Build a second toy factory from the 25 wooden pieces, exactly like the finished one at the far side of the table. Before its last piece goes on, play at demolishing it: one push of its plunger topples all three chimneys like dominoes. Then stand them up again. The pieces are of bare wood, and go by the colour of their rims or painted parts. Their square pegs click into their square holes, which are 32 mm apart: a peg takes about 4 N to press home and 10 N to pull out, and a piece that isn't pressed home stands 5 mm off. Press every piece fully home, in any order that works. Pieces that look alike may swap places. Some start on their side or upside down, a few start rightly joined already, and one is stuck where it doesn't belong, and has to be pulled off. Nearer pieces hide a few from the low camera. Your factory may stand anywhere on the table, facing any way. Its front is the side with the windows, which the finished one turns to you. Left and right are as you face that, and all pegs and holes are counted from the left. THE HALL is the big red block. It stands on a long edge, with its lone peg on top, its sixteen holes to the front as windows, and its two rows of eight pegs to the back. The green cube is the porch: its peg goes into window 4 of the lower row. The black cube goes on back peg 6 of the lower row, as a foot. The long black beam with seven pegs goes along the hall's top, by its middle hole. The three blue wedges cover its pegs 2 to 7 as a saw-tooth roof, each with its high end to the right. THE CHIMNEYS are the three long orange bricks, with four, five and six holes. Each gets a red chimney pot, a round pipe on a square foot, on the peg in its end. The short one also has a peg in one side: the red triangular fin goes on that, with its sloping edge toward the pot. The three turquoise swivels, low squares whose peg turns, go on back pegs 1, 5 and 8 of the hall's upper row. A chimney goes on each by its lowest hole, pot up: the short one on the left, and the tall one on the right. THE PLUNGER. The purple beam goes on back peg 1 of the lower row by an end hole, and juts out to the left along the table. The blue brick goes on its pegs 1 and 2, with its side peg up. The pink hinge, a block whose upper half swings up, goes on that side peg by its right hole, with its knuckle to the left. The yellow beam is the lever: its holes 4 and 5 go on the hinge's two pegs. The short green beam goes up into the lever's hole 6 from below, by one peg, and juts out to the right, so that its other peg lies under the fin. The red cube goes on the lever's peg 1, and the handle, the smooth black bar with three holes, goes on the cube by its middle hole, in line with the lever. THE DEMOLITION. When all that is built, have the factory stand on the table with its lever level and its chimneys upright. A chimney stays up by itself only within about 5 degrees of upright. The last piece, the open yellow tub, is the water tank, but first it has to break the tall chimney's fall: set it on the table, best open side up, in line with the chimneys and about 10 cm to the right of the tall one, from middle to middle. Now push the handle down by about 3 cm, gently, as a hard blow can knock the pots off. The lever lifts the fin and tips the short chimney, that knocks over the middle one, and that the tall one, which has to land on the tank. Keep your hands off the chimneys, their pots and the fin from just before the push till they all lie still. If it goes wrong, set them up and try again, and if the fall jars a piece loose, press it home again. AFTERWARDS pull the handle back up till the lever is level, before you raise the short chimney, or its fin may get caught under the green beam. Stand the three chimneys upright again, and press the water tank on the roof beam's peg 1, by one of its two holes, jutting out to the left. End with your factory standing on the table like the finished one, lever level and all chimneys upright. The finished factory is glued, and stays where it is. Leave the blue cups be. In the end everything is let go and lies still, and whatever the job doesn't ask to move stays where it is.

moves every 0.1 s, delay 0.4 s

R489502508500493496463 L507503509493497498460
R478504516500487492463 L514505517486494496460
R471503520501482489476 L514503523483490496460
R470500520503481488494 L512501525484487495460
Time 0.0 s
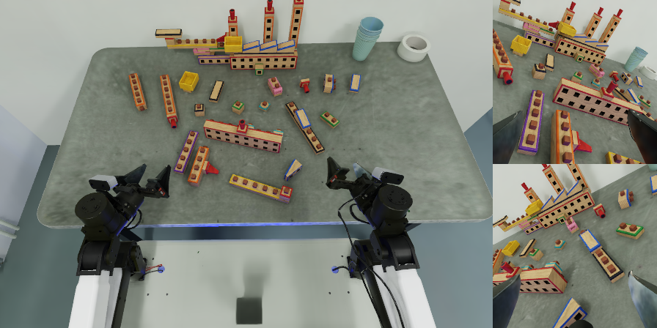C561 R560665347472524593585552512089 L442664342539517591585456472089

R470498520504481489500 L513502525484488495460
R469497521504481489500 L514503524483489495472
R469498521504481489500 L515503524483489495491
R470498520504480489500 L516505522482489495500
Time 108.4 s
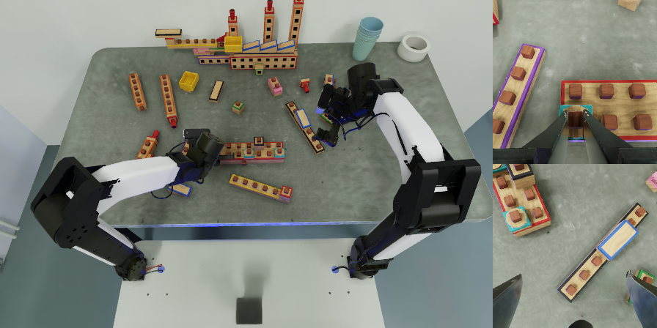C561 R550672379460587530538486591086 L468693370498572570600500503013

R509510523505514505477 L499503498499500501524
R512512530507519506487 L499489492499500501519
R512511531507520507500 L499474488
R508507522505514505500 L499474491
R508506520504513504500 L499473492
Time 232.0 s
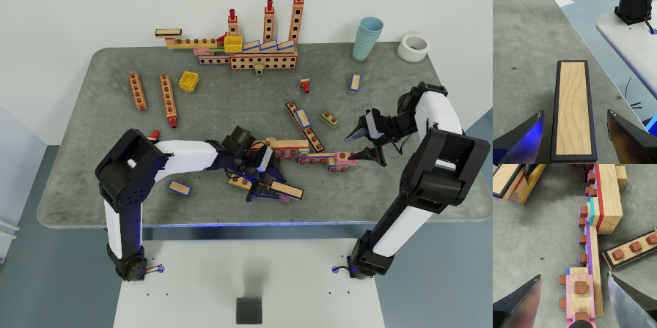C561 R569679362435576500500499600054 L524694338580551469466498406053

R465507497498508489500 L470482511501493502500
R479505500499506493500 L480490507500495502500
R479504500499506493500 L479492508501494502500
R472505498499506492500 L471492511501491503500
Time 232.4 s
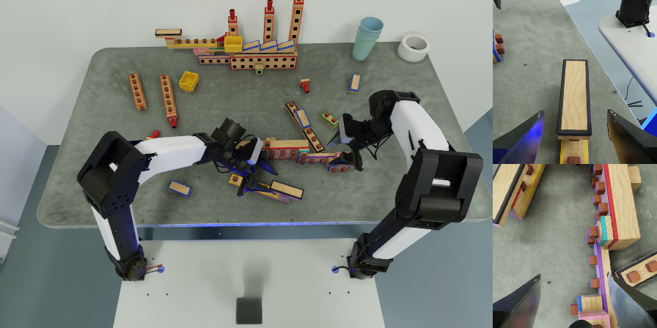C561 R556682359446584501504502600054 L517687341581552474470498405053

R464505497499506490500 L465487516502488503500
R477504500500506493500 L477491511502492502500
R478504500500507493500 L477493509501492503500
R472504500500506492500 L471492511501490503500
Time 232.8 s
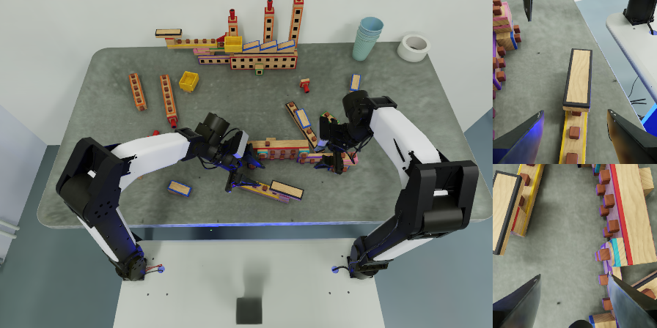C561 R546683357455589501510504599054 L508683344582555481479498402053

R464505498499506491500 L464488515502487503500
R475503501500506494500 L476492510501491502500
R476503501501506493500 L476493510501491503500
R471503500501506492500 L471491512501490503500
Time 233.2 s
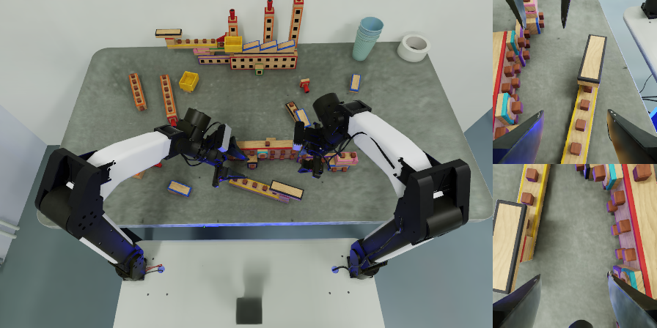C561 R535685354465594501515505599054 L498679349581558492491500400053

R464504498500506491500 L464488515501487504500
R475503498500506494500 L475492509501492503500
R476504499500506493500 L476491510501492503500
R471505499500506492500 L471489512502490502500
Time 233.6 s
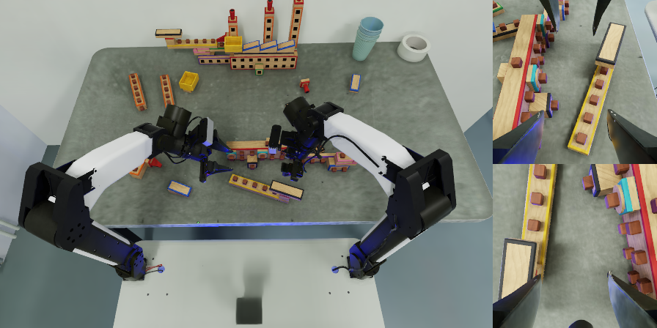C561 R525687352475597501520504598054 L487676353579561504504501400053

R465507497499506491500 L465487516503488503500
R476504497500505494500 L476490510502492502500
R480507499500505494500 L476491510502492503500
R477511499500505493500 L471489512502490503500
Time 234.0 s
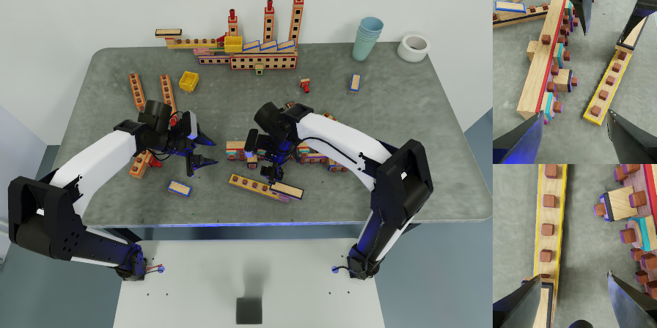C561 R514688350485599500525503597054 L476673357576564515518502402053

R472515498500504493500 L466487515503488503500
R481511499501504495500 L476490510502492502500
R491505501501503497500 L480492508502493502500
R497501503 L482492507502494502500
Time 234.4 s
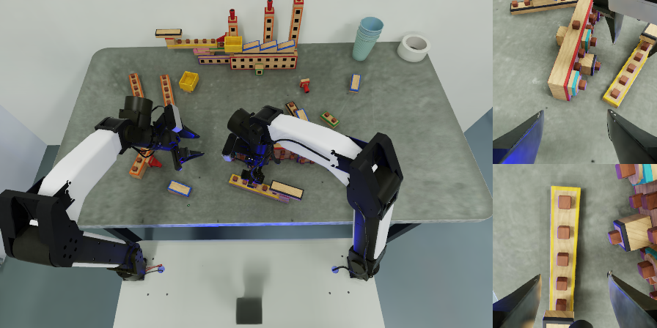C561 R504690348495600499529502596054 L465670362571566526530505405053

R498501503 L482491507502494502500
R498501503 L486492506502495502500
R498501503 L489494505501496501500
R498501503 L491494504501497501500
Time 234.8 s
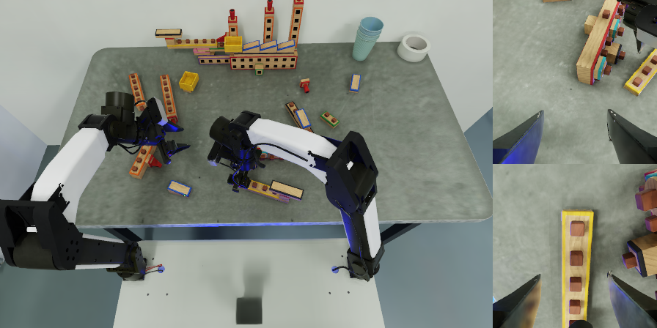C561 R498694347501600498532502595054 L456668366565568535541508409053

R497501503 L492494503501497501500
R498501502 L492495503501497501500
L492495504501497501500
L492494504501497500500
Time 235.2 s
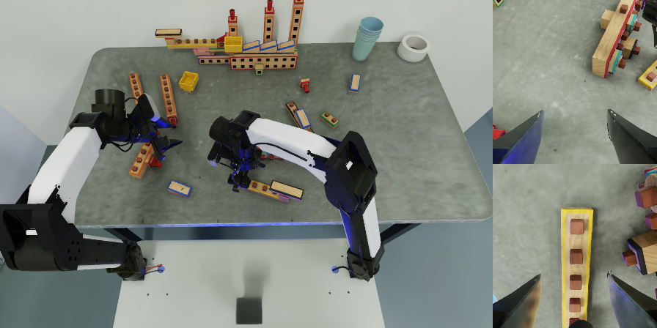C561 R498694347501600498532501595054 L451666368561569540546510412053

L495495502
L498497501
L500497500
L500497500
